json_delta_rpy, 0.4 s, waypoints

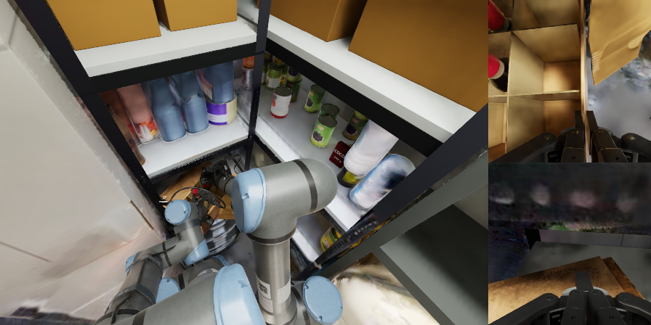R 504 164 251, 69 61 -39, 65 -76 -4, 0. L 336 154 133, 39 -15 -91, -57 -81 -11, 5. Camera -70 18 998, 64 -4 -77, -2 -100 3

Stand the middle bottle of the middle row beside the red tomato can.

{"right": {"rotation": {"roll": -0.1, "pitch": 0.1, "yaw": -0.1}, "grip": 0.42}, "left": {"position": {"x": -0.1, "y": 0.0, "z": -0.1}, "grip": 0.00}}
